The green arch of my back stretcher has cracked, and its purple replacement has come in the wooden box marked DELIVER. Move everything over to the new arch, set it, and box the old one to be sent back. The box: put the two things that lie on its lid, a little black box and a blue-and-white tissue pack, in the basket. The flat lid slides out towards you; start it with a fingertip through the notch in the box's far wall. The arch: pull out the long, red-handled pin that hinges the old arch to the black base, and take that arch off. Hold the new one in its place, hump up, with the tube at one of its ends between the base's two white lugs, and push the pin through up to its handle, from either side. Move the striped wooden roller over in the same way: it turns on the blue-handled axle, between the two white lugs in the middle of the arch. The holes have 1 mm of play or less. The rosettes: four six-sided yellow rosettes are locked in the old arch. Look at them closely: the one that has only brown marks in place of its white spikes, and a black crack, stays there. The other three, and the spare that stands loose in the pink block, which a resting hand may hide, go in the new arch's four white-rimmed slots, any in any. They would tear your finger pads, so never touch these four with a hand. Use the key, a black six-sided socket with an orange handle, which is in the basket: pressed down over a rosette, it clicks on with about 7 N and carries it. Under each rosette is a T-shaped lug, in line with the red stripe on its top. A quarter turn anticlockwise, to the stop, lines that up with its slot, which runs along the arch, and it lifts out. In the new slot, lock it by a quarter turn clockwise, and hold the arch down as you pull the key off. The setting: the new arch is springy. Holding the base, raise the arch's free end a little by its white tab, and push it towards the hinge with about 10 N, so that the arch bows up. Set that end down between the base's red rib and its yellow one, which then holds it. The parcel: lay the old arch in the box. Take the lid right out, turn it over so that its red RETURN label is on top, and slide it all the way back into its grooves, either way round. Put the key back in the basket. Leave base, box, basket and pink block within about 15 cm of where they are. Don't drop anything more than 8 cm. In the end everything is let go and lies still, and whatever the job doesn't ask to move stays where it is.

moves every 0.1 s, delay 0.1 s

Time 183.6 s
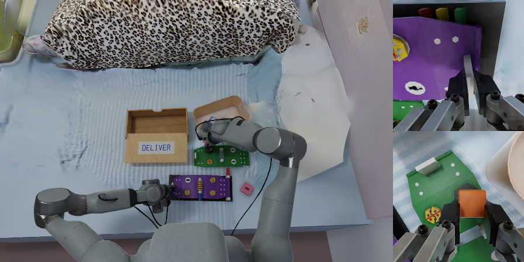C566 R509830375486598513546495589024e562688321 L465848327525591533403525503007e370734282

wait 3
R501500500
R502501500
R502502499
R503504498
R504505498
R505506497499500499490
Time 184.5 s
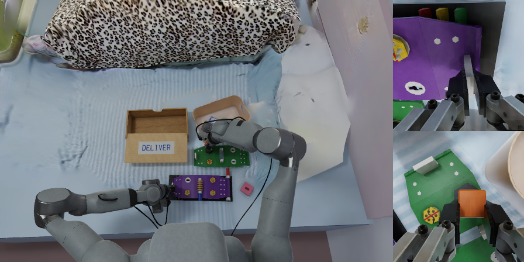C566 R509831375485598513545495589024e561689322 L465848327525591533403525503007e370734282

R504507497499497499490
R503507498499494499490
R501503499499496500490
R501503499
R502502499
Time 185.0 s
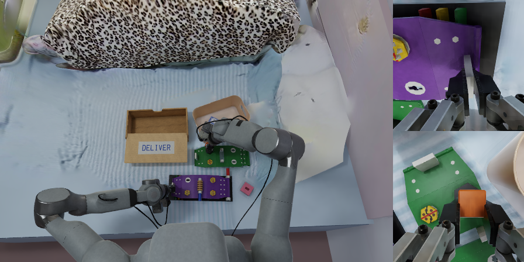C566 R510832375485598511541496591024e561689322 L465848327525591533403525503007e370734282

R502502499
R502502499
R502502499
R501502499
R501502499
R500501499499493500490
R499499500499486500490
R500500500498483500490
R500500501497481500490e502510502
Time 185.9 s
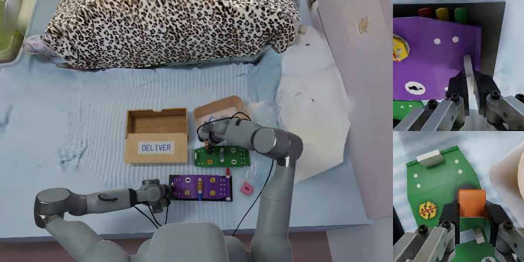C566 R510832374483598506524498597024e559690323 L465848327525591533403525503007e370734282

R500500502497481500490e505513502
R499500502497483501490
R499500501498482501490
R499500502498481500490
R500500502497481500490e498516503
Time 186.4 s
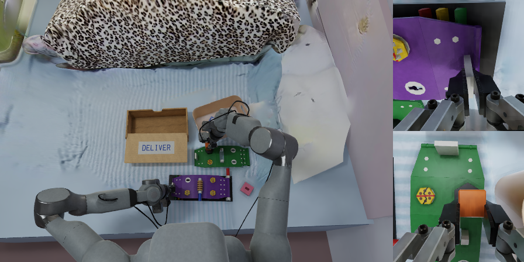C566 R510832375482598495488503599024e557695324 L465848327525591533403525503007e370734282

R500500502497482500490e501519503
R499500502497483501490
R499500502498482500490
R498500502498481500490
R499500502497481500490e494521502
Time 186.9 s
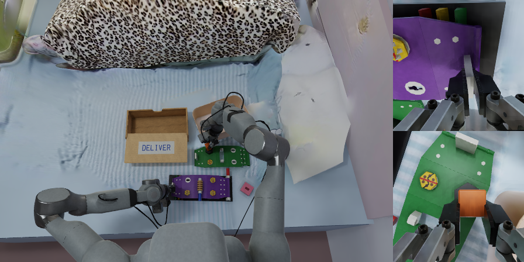C566 R510832375486598484454508588024e553703325 L465848327525591533403525503007e370734282

R500500503497481500490e496524501
R497500503497483501490
R497500502498482501490
R497500502498481501490
R498500502498482500490
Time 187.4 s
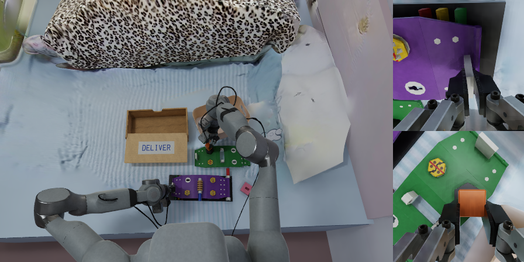C566 R510833375494597475425512566024e547712326 L465848327525591533403525503007e370734282

R498500503498482500490e486524498
R498500503498486500490e491521498
R496500502498492502490
R497500501499493501490
R497500501499493501490
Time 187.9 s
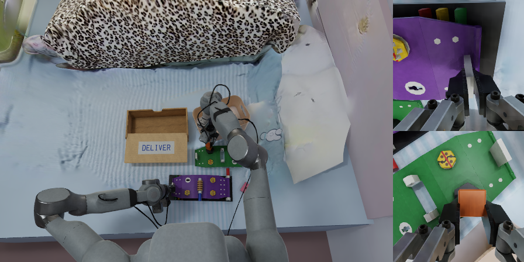C566 R510833376500596471413514546024e541720325 L465848327525591533403525503007e370734282

R497500501500496501490
R497500501
R496496501
R496492500
R496489500
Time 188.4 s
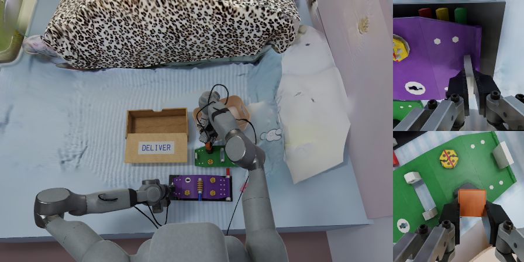C566 R510832376502596471410514542024e540721325 L465848327525591533403525503007e370734282

R497488501e507497501
R497492501e506501500
R495496500
R498499499
hold
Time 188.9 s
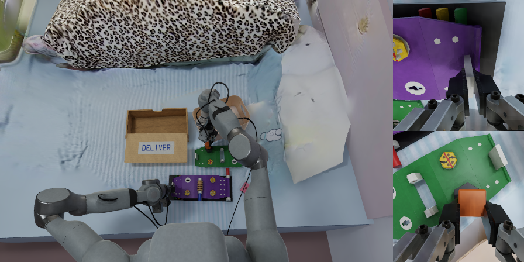C566 R509829376501596471410514542024e543717325 L465848327525591533403525503007e370734282

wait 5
R497480497
R495460494
R486467485
R479487474500501500490
R477500466
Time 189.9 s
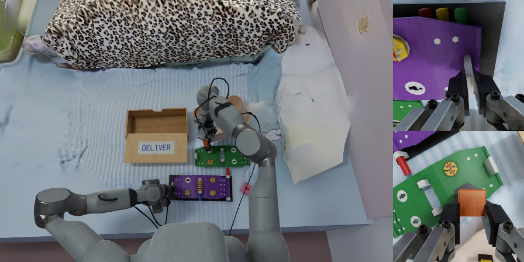C566 R504818371500596472412513545024e548708326 L465848327525591533403525503007e370734282

R480500468500500499490e509491499
R480499469500501498490e509493499
R475499466
R483500478500500501490
R485500479
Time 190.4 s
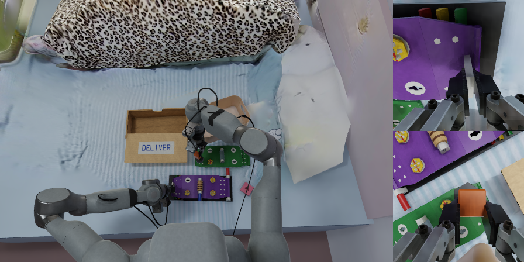C566 R494818356501596471413515546024e550703325 L465848327525591533403525503007e370734282

R483499476500502499490
R477499469
R483500478
R484500478500500500490e502503500
R482500475501502499490e503504500
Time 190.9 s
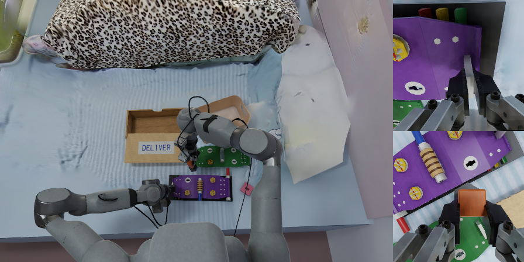C566 R487818347502596472415516549024e549701325 L465848327525591533403525503007e370734282

R478500469
R484501476499500500490
R490508485
R495513491
R497515491e503516501
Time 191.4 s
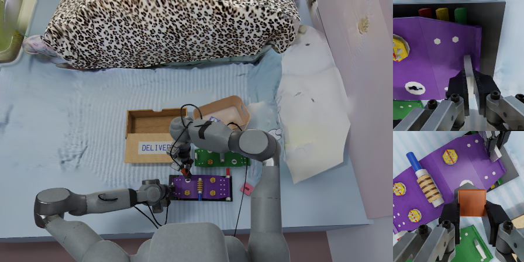C566 R480819338502596472415516551024e549703326 L465848327525591533403525503007e370734282

R499513493e505517501
R497510492499501501490
R498508494
R498508495
R499506496
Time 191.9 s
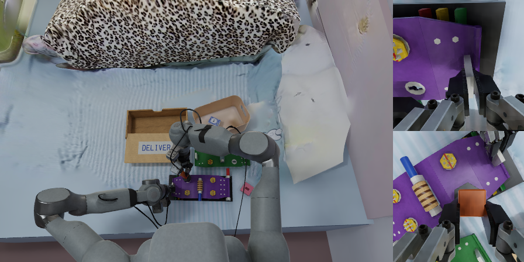C566 R479824335501596472416516551024e550708326 L465848327525591533403525503007e370734282

R500507497
R501508498e503512500
R501507499e503512500
R499503498
hold
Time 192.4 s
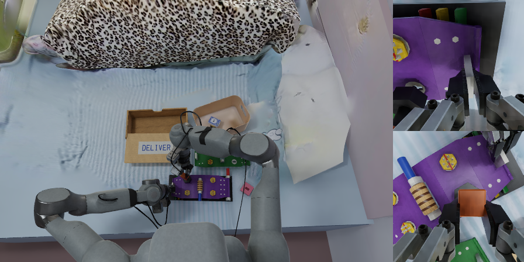C566 R480827334501596472416516551024e551711326 L465848327525591533403525503007e370734282

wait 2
R500502500
R500502500
R501502501
R501503501
R501503501
R500504501
R500504501e501508500
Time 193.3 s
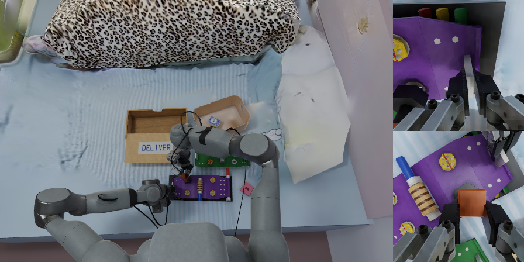C566 R480828335501596472416516551024e551712326 L465848327525591533403525503007e370734282

R501504500e502509499
R500504499499501500490
R501504500
R500505500
R500505500
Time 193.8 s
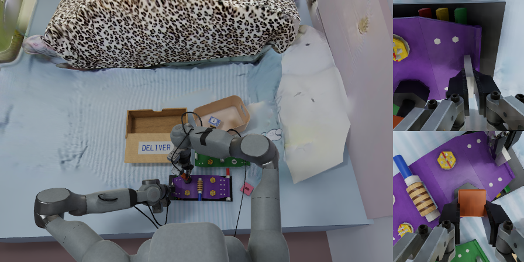C566 R480829335501596471416517552024e551715325 L465848327525591533403525503007e370734282

R500504500
hold
hold
hold
hold
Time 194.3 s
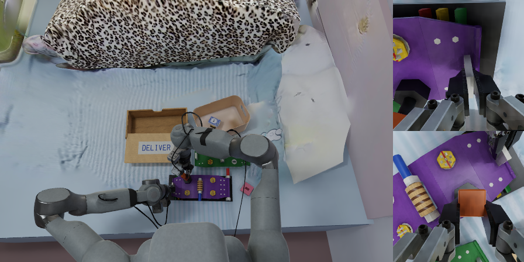C566 R480830335501596471416517552024e551715325 L465848327525591533403525503007e370734282

hold
hold
R500500500501507500490
R500500500503514500490
R501500499504517500490
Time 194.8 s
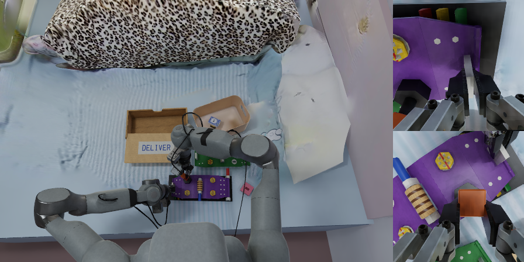C566 R480830335500596472420516558024e553716325 L465848327525591533403525503007e370734282

R501500499504518500490
R501500499504519500490e526509495
R501500499504519500490e526511494
R501500499503519501490
R501500499503519501490
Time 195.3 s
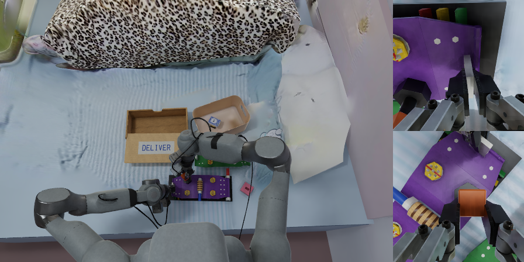C566 R480830334491598481447511584024e564717323 L465848327525591533403525503007e370734282

R501500499504519500490
R500500499504518500490
R500500499504518500490
R501500499504518500490e482445507
R504500500505517498490e481451505
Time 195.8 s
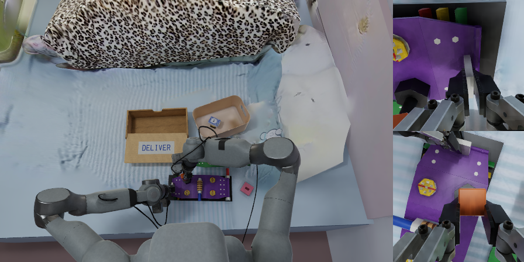C566 R479830334485598492482506598024e568712322 L464848327524591533403525503007e370734282

R504500499504517498490
R504500499504517499490
R504500499504518499490e495486500
R504500499504518499490e496490500
R504500498504517499490
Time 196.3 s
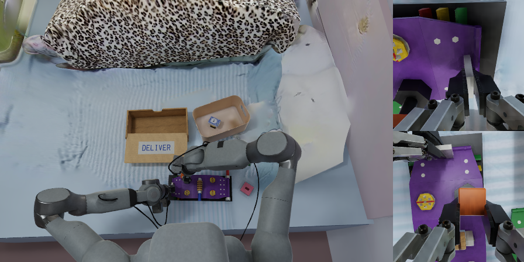C566 R480830334485599504516499599024e563700323 L464848327524591533403525503007e370734282

R503500498503518499490
R502501498503519499490e496499501
R502501498503518500490e489493502
R503500498504517499490
R503500498503516499490
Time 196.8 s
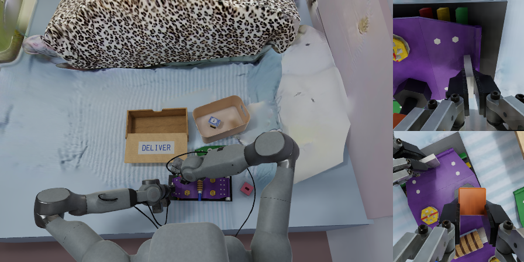C566 R480830334488598514546493589024e562700324 L465848327525591533403525503007e370734282

R501501497502513499490
R501501497501507500490
R501501498
R502501498
R502501498
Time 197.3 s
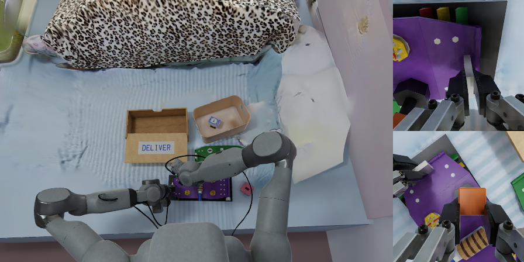C566 R480830333491598519559490580024e561701324 L465848327525591533403525503007e370734282

R502501498
R501501498
R501501498
R501501498
R501500498499497501490
R501500499499495501490
R501497499500497501490
R500493499
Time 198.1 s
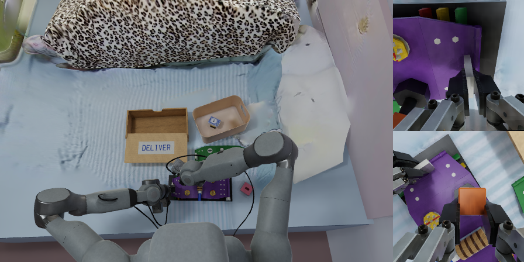C566 R480830333489598518555491583024e562700324 L465848327525591533403525503007e370734282

R499491499e496487499
R498489500e495485499
R497472505 L497502501
R498458509 L498502500
R505463521501501502490
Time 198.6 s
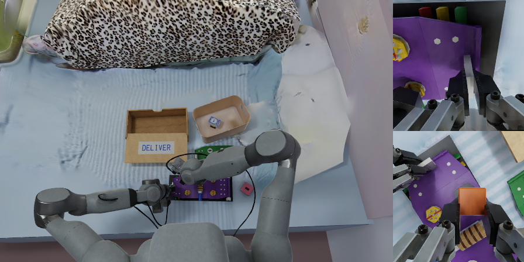C566 R481821335490598518555491583024e563693322 L465848328525591533403525503007e370734282

R513476526
R520483528500501502490e514475490
R512488520e501474492
R514488523
R516487524501501501490
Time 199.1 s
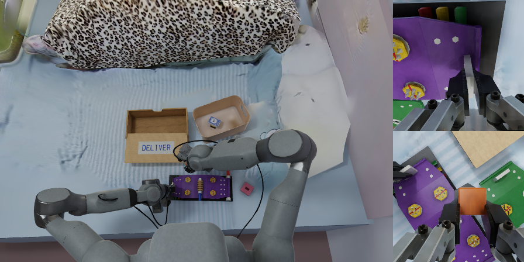C566 R487813344487598518556493582024e568683318 L465848328525591533403525503007e370734282

R521484532501503502490e508478489
R514489521e496475492
R515487524
R516486524501501501490
R521484532501502502490
